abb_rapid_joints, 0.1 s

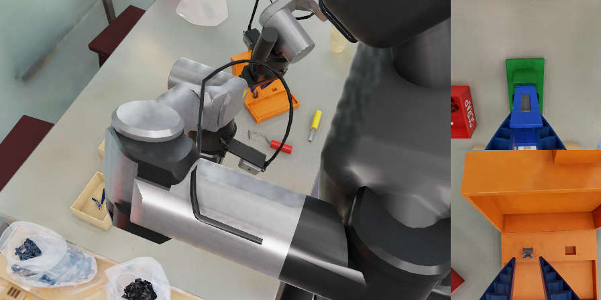R joints -26 -77 52 -117 -37 68 10, 313 -371 58, 26 -22 -94, -66 -75 0, 27. L joints -99 24 -95 -94 -91 -64 -8, 308 -33 123, 1 0 -100, -11 99 0, 18. Camera 85 414 937, 22 -53 -82, -92 -38 0
T_ROB_R: MoveAbsJ [-26.0,-76.6,51.9,-116.9,-37.0,68.5,10.3], vmax, fine, tool0;
T_ROB_R: g_MoveTo 26.6;
T_ROB_L: MoveAbsJ [-99.3,23.9,-95.5,-93.8,-91.0,-64.4,-8.5], vmax, fine, tool0;
T_ROB_L: g_MoveTo 18.4;

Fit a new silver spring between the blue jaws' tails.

T_ROB_R: MoveAbsJ [-25.7,-74.3,52.8,-112.9,-35.7,66.6,9.2], vmax, fine, tool0;
T_ROB_R: g_MoveTo 22.9;
T_ROB_L: g_MoveTo 24.1;
